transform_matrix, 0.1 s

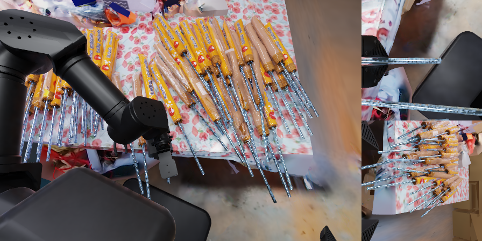R 261 -452 239, 74 31 -59, 38 -93 -1, 108. L 266 56 21, 0 0 -100, -61 79 0, 11. Camera 147 -73 753, 36 16 -92, 41 -91 0
right matrix: 0.552 0.376 0.745 0.261 0.212 -0.927 0.310 -0.452 0.807 -0.013 -0.591 0.239; gripper: 0.108
left matrix: -0.789 -0.615 0.004 0.266 -0.615 0.789 0.002 0.056 -0.005 -0.001 -1.000 0.021; gripper: 0.011

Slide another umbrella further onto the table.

left matrix: -0.771 -0.637 0.004 0.282 -0.637 0.771 0.003 0.057 -0.005 0.000 -1.000 0.020; gripper: 0.000
